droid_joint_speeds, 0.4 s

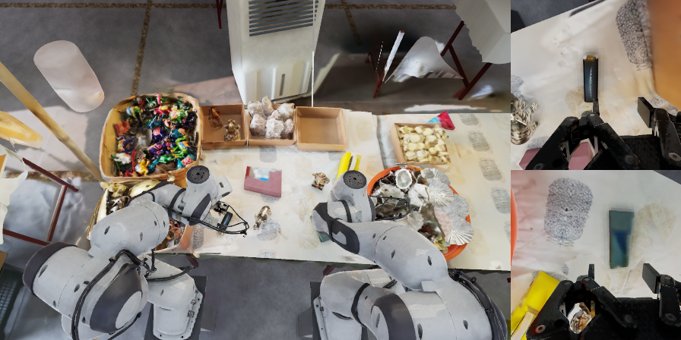R joints 7 -32 0 -174 -2 146 -15, 308 -272 134, 7 0 -100, -37 93 -3, 67. L joints -19 -27 -3 -171 0 149 -7, 306 190 129, 7 0 -100, 29 96 2, 54. Camera -147 1 1250, 50 2 -87, 5 -100 0

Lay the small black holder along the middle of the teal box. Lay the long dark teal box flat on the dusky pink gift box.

[0.10, 0.45, 0.00, 0.05, 0.05, 0.24, -0.08, 0.24, -0.13, 0.50, -0.05, 0.13, -0.08, 0.22, 0.00, 0.38]
